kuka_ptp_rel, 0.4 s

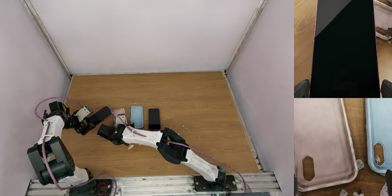R joints 69 144 121 -51 38 58, 299 156 36, 65 -3 -76, 4 -100 7, 88. L joints 25 87 57 -48 37 69, 309 334 107, 40 -48 -78, -75 -66 2, 71. Camera -123 17 952, 57 0 -82, -3 -100 -2

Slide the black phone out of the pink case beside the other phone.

R: PTP_REL {A1 -2.11, A2 -12.05, A3 -19.57, A4 8.83, A5 -1.30, A6 -3.09}
R: GRIP(88.8)
L: PTP_REL {A1 -13.46, A2 -7.22, A3 -8.15, A4 11.73, A5 -7.09, A6 -20.33}
L: GRIP(30.8)
